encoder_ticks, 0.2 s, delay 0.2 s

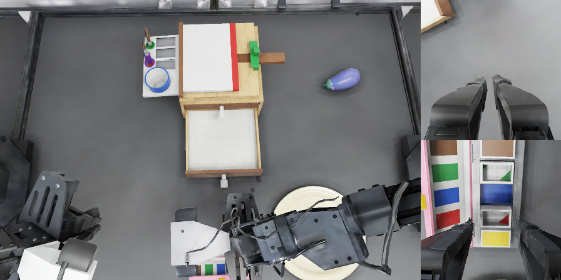R joints 15 23 12 -4 45 15, -108 -22 42, -1 20 -98, 100 3 0, 38. L joints -31 -20 35 24 63 -16, -83 176 197, 20 -39 -90, -88 34 -34, 6. Camera -116 8 679, 30 1 -95, -1 -100 -1
2220,2304,2181,2007,2555,2220,38,1691,1822,2441,2326,2762,1872,6

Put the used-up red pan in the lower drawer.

2222,2298,2185,2005,2554,2224,38,1721,1707,2538,2293,2681,1761,5
